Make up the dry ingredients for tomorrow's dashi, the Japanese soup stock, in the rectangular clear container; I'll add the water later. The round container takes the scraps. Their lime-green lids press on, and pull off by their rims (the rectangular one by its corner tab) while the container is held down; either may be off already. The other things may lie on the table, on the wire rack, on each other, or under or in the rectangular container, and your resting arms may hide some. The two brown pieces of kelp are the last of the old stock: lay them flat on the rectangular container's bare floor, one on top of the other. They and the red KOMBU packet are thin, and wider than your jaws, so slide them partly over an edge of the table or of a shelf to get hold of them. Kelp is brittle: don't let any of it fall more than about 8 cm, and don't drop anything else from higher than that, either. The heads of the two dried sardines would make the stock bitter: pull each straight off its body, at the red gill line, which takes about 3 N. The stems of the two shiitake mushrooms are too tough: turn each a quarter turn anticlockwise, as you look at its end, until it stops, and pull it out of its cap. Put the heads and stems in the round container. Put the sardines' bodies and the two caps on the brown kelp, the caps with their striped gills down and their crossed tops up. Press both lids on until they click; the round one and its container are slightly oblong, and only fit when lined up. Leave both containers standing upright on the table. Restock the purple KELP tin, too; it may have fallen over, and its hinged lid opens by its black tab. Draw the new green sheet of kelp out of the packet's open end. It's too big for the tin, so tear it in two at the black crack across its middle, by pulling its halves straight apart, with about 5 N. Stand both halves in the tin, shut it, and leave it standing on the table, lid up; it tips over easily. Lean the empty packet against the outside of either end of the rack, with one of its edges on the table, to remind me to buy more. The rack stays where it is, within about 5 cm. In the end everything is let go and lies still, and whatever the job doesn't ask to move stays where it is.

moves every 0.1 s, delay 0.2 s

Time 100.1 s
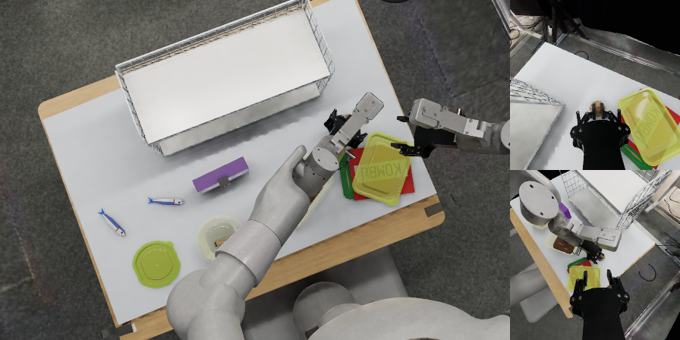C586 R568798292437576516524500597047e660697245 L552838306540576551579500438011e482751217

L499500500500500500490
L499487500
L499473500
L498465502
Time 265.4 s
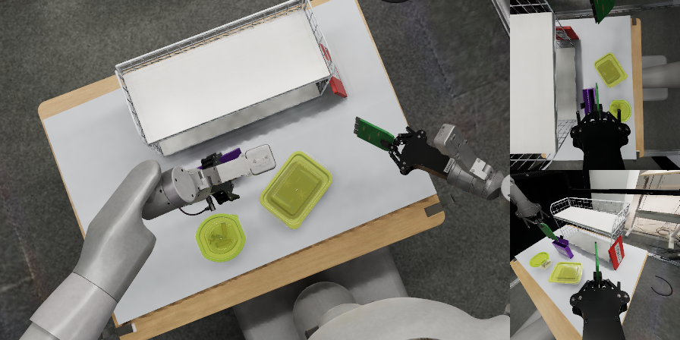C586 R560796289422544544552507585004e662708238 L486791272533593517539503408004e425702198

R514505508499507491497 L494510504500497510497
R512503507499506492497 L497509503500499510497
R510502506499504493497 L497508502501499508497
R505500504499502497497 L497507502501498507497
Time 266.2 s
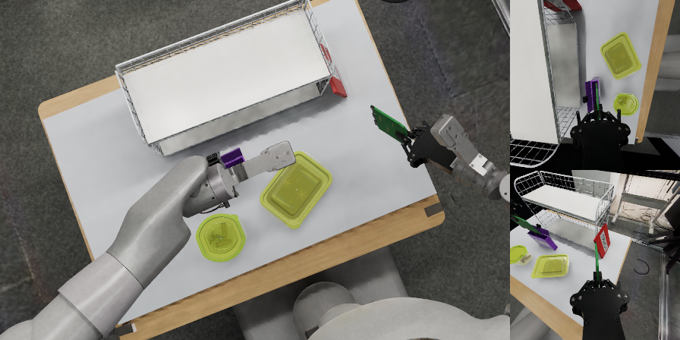C586 R568798293436558551562500578004e662701240 L483797273509598517541512410004e429705206

L496506503501498507497
L497504502501499505497e505495509
L499502502e502493506
L496499504
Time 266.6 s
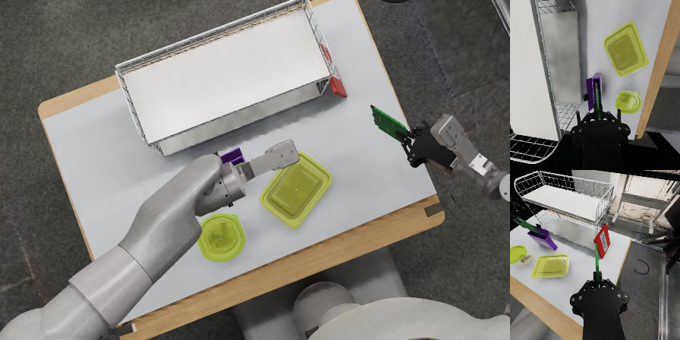C586 R568798293436558551562500578004e662701240 L482800273501599517542515411004e431706209

L498499503
L499499503
L499500502
L498500502
L498500502
L498500502
L498500502
L498500502
L498500502
hold
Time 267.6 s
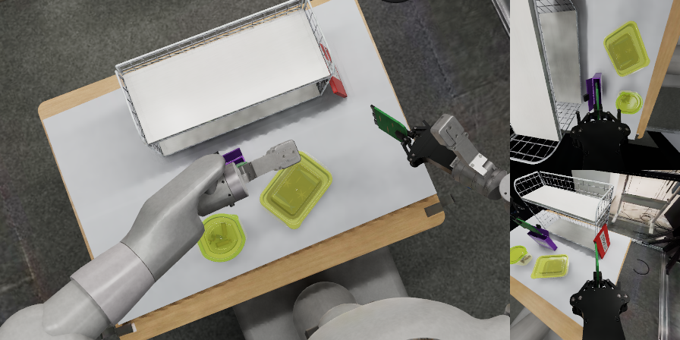C586 R568798293436557551562500578004e662701240 L482800273500599517542516411004e431704211

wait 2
L500506500500500500506
L500512499
L501516498
L501516499
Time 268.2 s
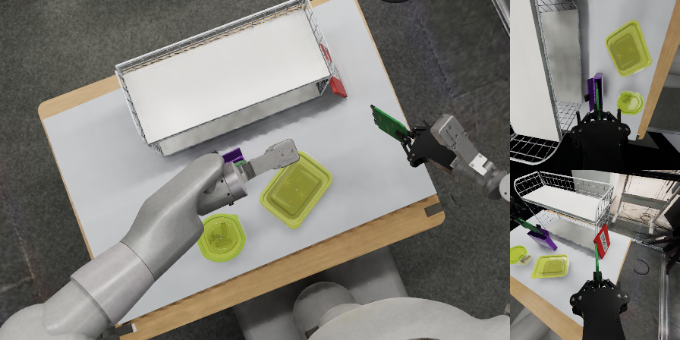C586 R568798293436557551562500578004e662701240 L482801274500598518542516411004e432704211

L503512500
L504507501e504498507
L502508501500500499500e502496505
L498509501501501499500
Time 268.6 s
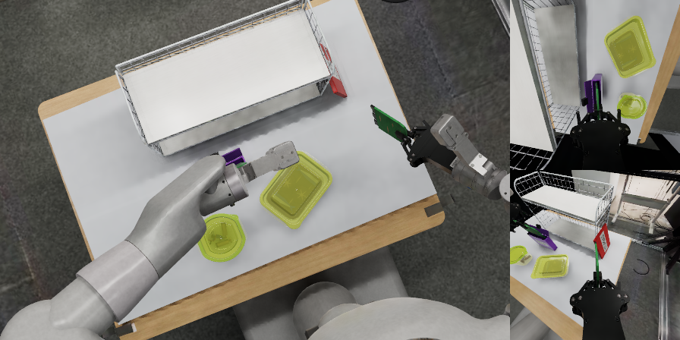C586 R568798293436557551562500578004e662701240 L482807274500598517542516411004e433708212

L496513498501501497500
L495515497502501495500
L494516497502500495500
L495515498502500495500
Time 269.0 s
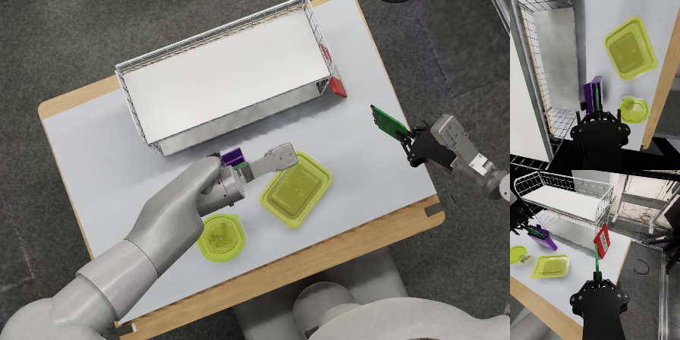C586 R568798293436557551562500578004e662701240 L482811274504598519541516410004e433708212

L496512498502500496500
L497507498
L498506499
L499506500501500498500
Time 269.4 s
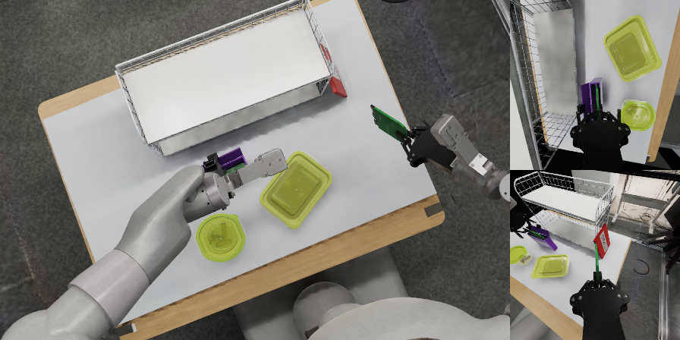C586 R568798293436557551562500578004e662701240 L481816274510597522542516411004e431710208

L499506499
L497507498500500498500
L498507499501501498500
L497507498501500498500
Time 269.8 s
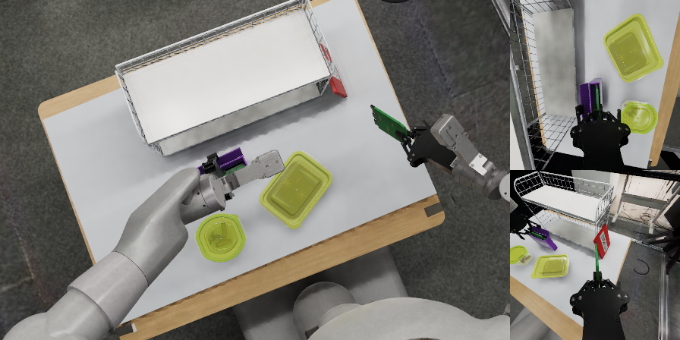C586 R568798293436557551562500578004e662701240 L481818274513596523542516411004e431711207

L498504499
L498502500
hold
hold
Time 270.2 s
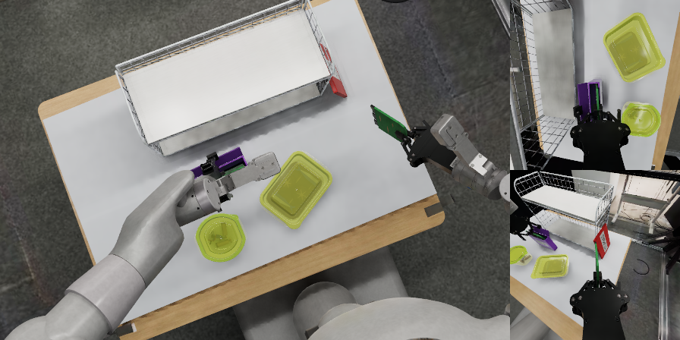C586 R568798293436557551562500578004e662701240 L480820273515596524542516411004e430712206

L501499499500500500514
L501499499500500500509
L500499499500500500506
L500498499
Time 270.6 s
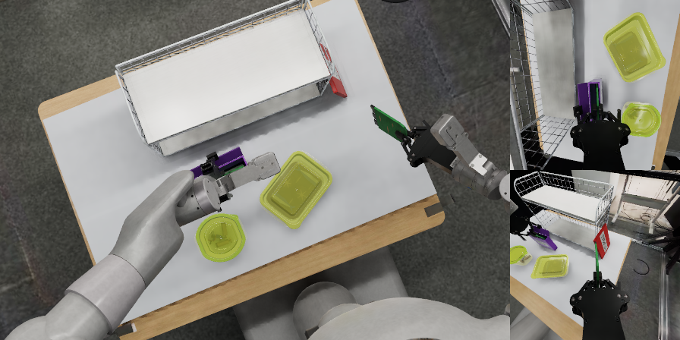C586 R568798293436557551562500578004e662701240 L480820273515596524542516411010e430712206

hold
hold
L499491501
L499483501
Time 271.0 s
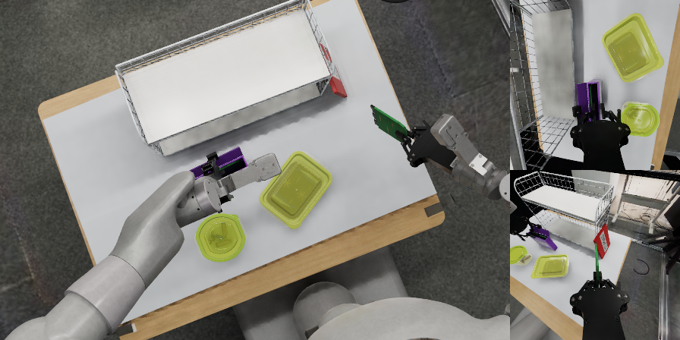C586 R568798293436557551562500578004e662701240 L480820273515596524542516411013e430711205

L500479501
L500479500
L500487500
L500495501
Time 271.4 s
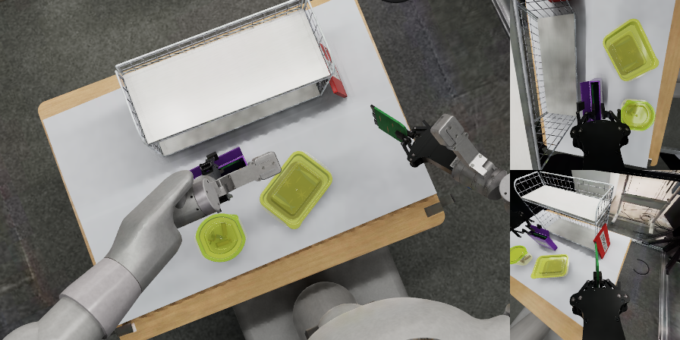C586 R568798293436557551562500578004e662701240 L480814273515596524542516411013e429709204

hold
hold
R503496503496505501497 L491495489501507501500
R507491505491510502497 L481490479503514502500
R505491505493507501497 L481491481502510502500
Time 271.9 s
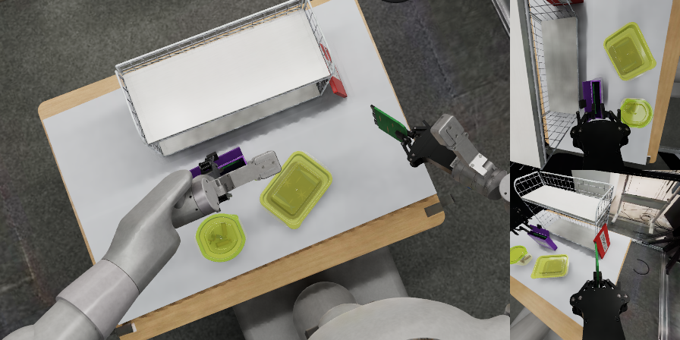C586 R568798293437558551564502577004e662700241 L480811272515596525540517410013e428707203

R505491505493507501497 L482491481502510502500
R507490506491510502497 L480489478504514502500
R505490505494507501497 L481492480502510502500
R503491505493507501497 L482491481502511501500
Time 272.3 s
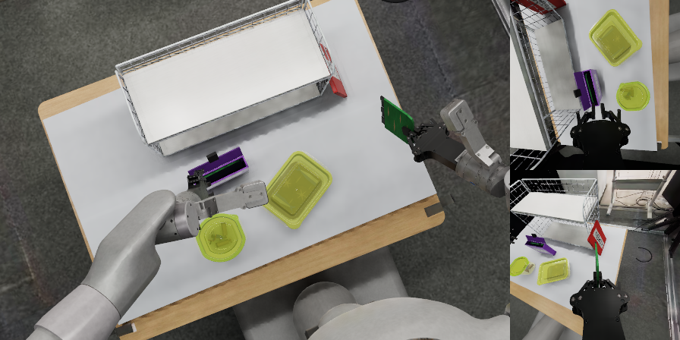C586 R570796294442563551572512568004e662695242 L474807266517595525525521405013e424701195

R502491505490509502497 L480488478504515502500
R501491505494507502497 L481491481503510502500e495496468
R497492503494507502497 L484491481502510501500e497499467
R494493502491510502497 L481489477503513501500
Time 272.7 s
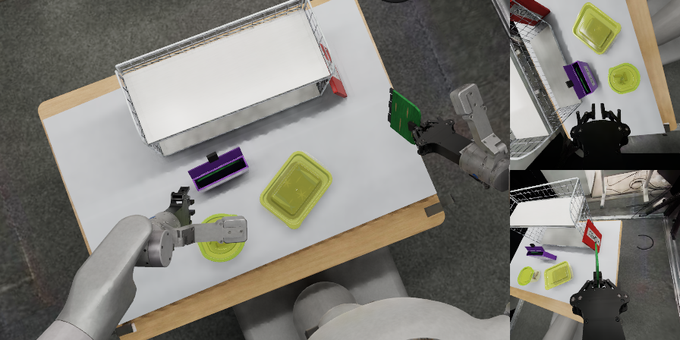C586 R573792296447569550581522554004e661689244 L464803256519594527504526404013e421695181

R492492502493507502497 L482491482503510501500
R486493500492508503497 L492497492501503501500
R482494499489512503497 L499499498
R470493497489513504497
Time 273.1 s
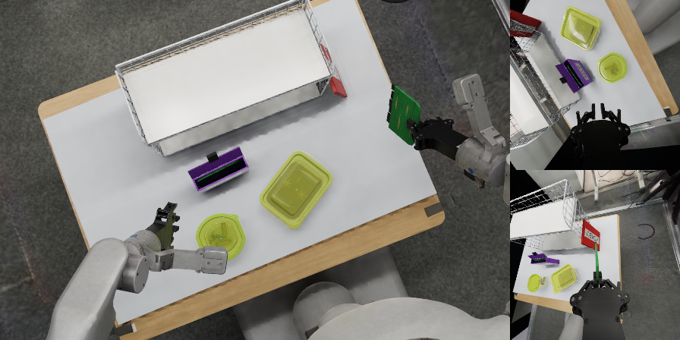C586 R571790296452574547586530541004e661691243 L458800249522594527489530405013e420695169

R464494496489512505497
R458495494488512506497
R458495495489513505497
R468494498494508505497
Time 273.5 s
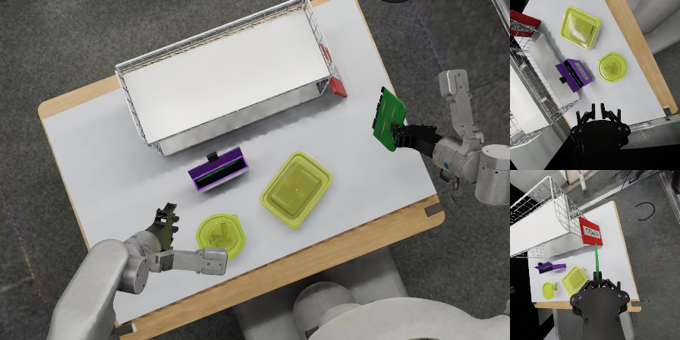C586 R562790294460581542592536517004e660708242 L458799249521594527489530405013e420695169

R468495496493507505497
R468499494489511503497
R470496496493507505497
R470496497493508505497
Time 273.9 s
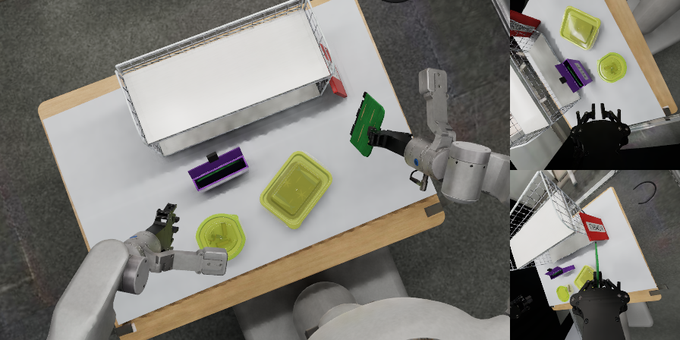C586 R551790291463586536592540498004e652729242 L458799249521594527489530405013e420695169

R469500494489512503497
R471497495493507504497
R470496496493507503497
R468500494489511502497e467508525
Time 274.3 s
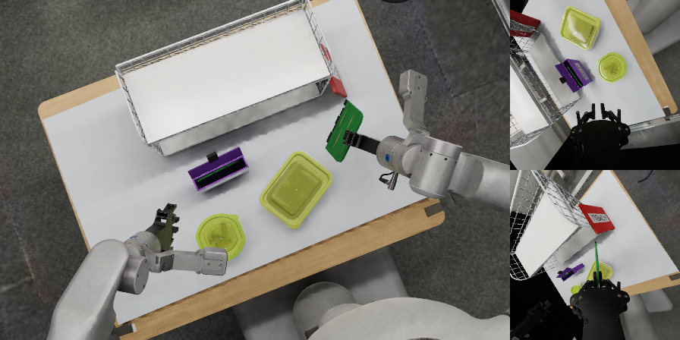C586 R540789289464588530588543481004e639742246 L458799249521594527489530405013e420695169

R471497495493507504497e479497526
R476496501495507502497
R470500496490511502497
R473498497493507502497e478493524
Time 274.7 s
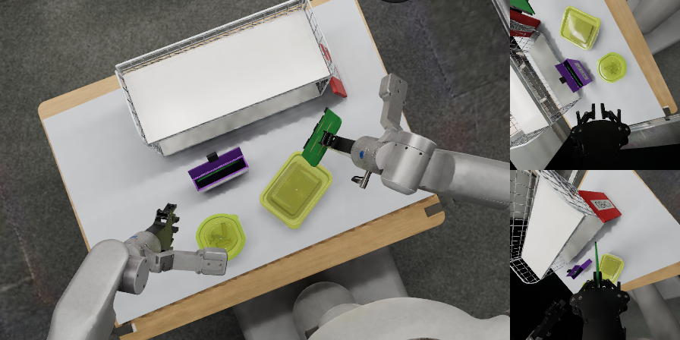C586 R529789286464590524584542465004e629745253 L458799249521594527489530405013e420695169

R474497499495507502497
R468501495491511503497
R472501493492507502497
R473502494493507502497
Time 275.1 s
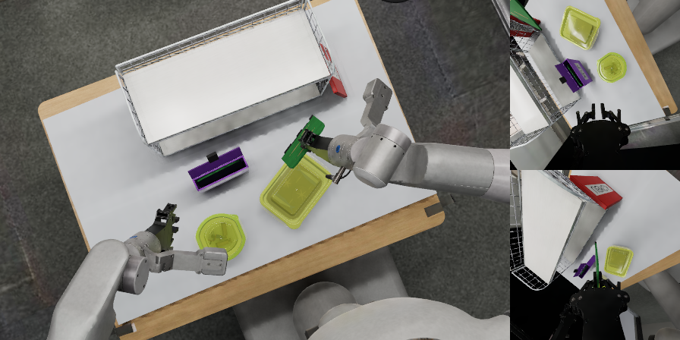C586 R519790284465592517577539449004e620743261 L458799249521594527489530405013e420695169

R469504492491510502497
R473504490492507502497
R472504492493508502497
R468507491490510503497
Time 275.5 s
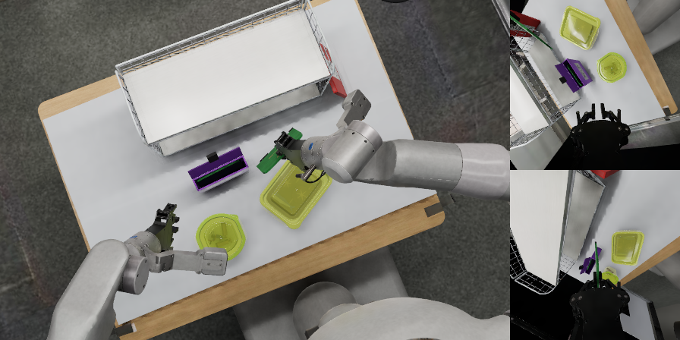C586 R508792281464593510569533435004e609745264 L458799249521594527489530405013e420695169

R470505490492508503497
R472507490492508502497
R471508489491509502497
R472507489491508502497
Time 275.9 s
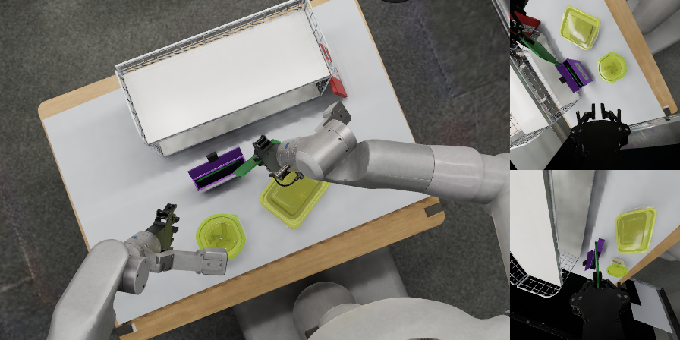C586 R497794278463593504559527424004e599748262 L458799249521594527489530405013e420695169

R483504493495504501497
R487504494496504501497e486508488
R486504495495505501497e485509487
R485505491494504501497
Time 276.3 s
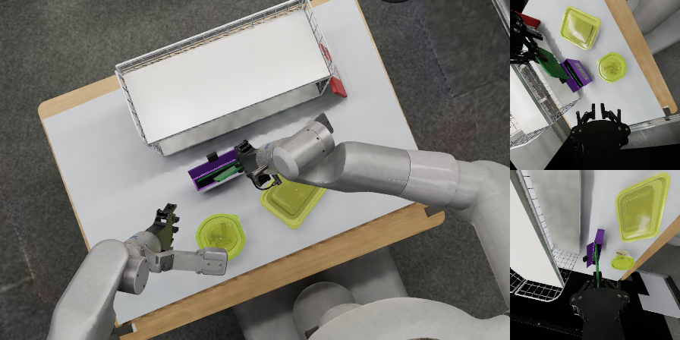C586 R488796275461592499551521417004e590751260 L458799249521594527489530405013e420695169

R488504494496504501497
R491503496497503501497
R493503496497502501497
R493502497498502501497
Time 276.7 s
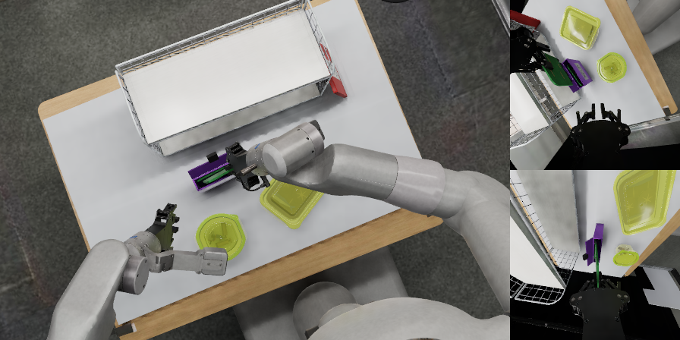C586 R484798274460592496547517413004e586753256 L458799249521594527489530405013e420695169

R493502497498502500497
R493502497498502500497
R494501498498502501497
R496500498
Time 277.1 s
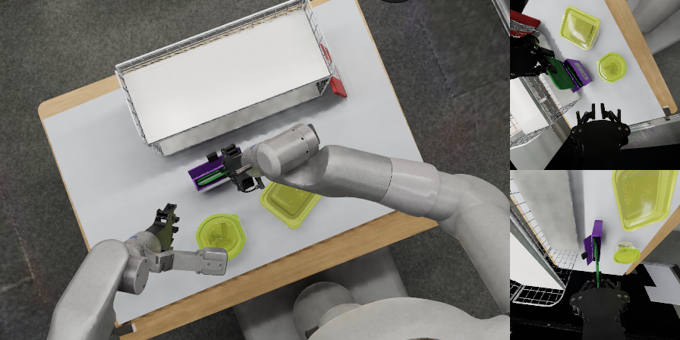C586 R481799272460591495544514412004e583753255 L458799249521594527489530405013e420695169

R498501498
R499501499
hold
hold
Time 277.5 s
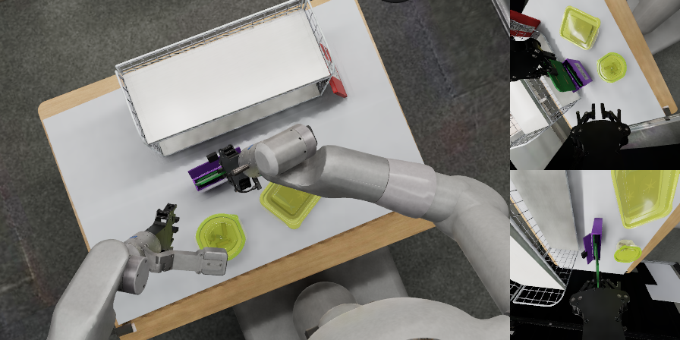C586 R480799272459591494543514411004e582753254 L458799249521594527489530405013e420695169

R499507499500501500506
R500514499
R501517497
R501517497
R502512498
R504508500e501505492
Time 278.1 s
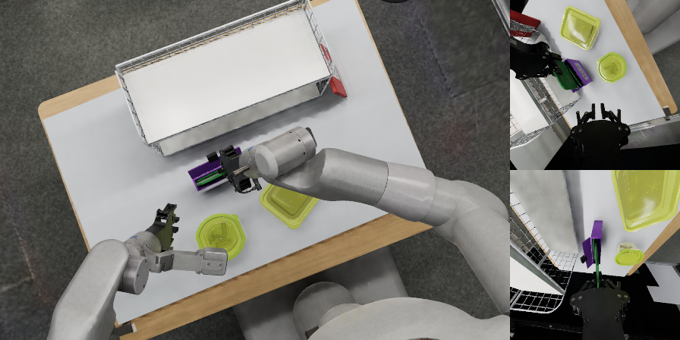C586 R480804272459591495543514411004e583755252 L458799249521594527489530405013e420695169

R502508501500501499500e498504492
R499511497
R496514497501501497500
R496517498502501494500
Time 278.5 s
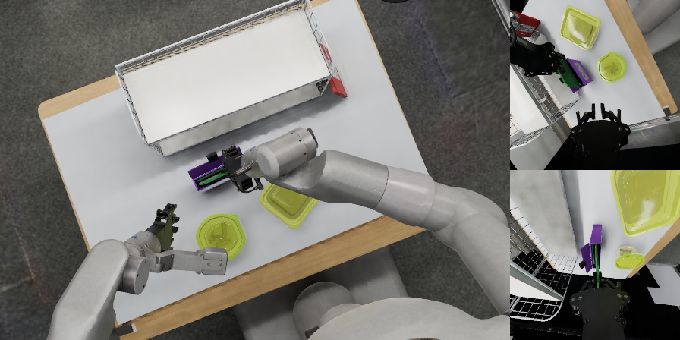C586 R481807272459591495542514410004e582756250 L458799249521594527489530405013e420695169

R494515497502501494500
R494512499502500496500
R496510499502500496500
R497508500502500497500
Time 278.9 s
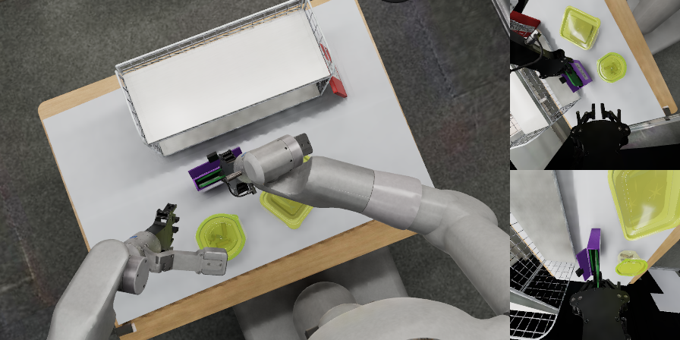C586 R480814272466594497542513410004e578756249 L458799249521594527489530405013e420695169

R497506500502500498500
R498507500502501497500
R498507500502501497500
R497506500
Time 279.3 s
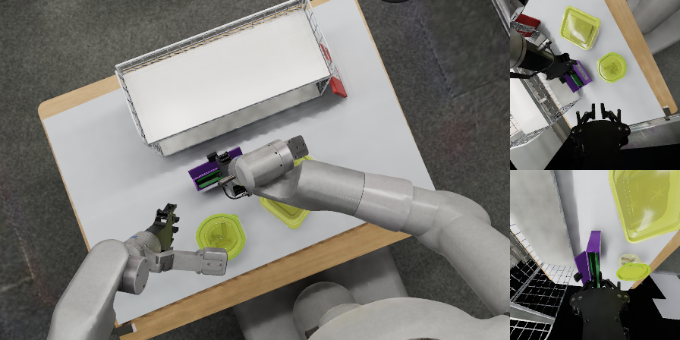C586 R479817271470595500542513410004e575755248 L458799249521594527489530405013e420695169

R498504500501500498500
R499502499
R498499500
hold
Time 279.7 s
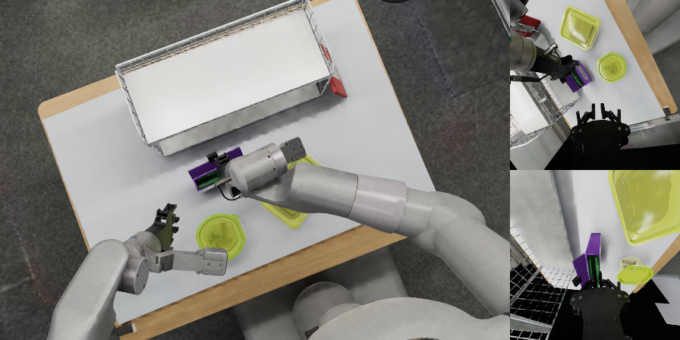C586 R479820271473596501542513410004e573755248 L458799249521594527489530405013e420695169

hold
R500499499500500500514
R500499499500500500509
R500499499500500500505
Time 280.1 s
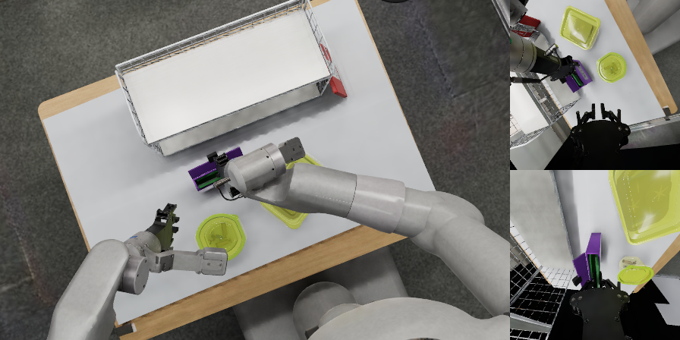C586 R479820271473596502542513410005e573755248 L458799249521594527489530405013e420695169

R500499499
hold
hold
R500491501
